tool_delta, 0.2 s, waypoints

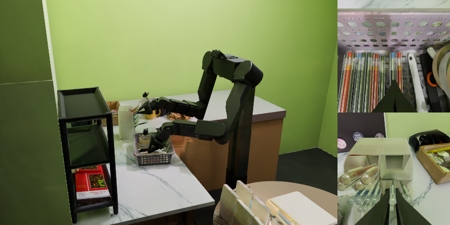R -199 688 1900, -93 37 -6, -6 0 100, 8. L -110 821 1597, -59 81 -7, -12 0 99, 0. Camera 856, 0 34 94, 100 0 0

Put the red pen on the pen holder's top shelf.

R500500500501500500515 L500495500500500500500
